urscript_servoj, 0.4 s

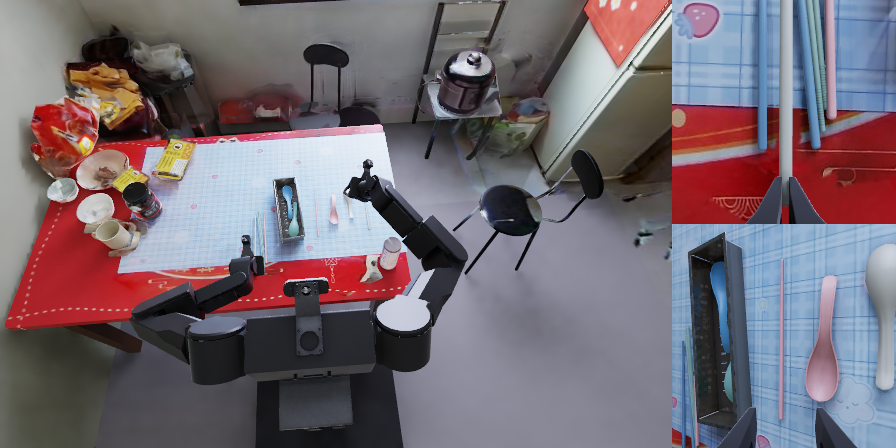R joints -53 32 49 -85 -91 -38 54, 572 -145 175, 42 52 -74, 0 -82 -57, 29. L joints 32 -45 -68 120 49 69 -64, 363 212 60, 39 -1 -92, 2 -100 2, 3. Camera -181 -47 1259, 50 -3 -87, -8 -100 -1
servoj([-0.9163, 0.5559, 0.8612, -1.4833, -1.5863, -0.6665, 0.9411]) # right
rq_move(182) # right
servoj([0.5661, -0.7784, -1.1864, 2.0997, 0.8630, 1.2088, -1.1145]) # left
rq_move(247) # left

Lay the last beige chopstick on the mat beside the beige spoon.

servoj([-0.9164, 0.5610, 0.8609, -1.4811, -1.5861, -0.6607, 0.9429]) # right
rq_move(183) # right
servoj([0.6398, -0.8308, -1.2095, 2.1674, 0.8431, 1.2341, -1.1808]) # left
rq_move(255) # left
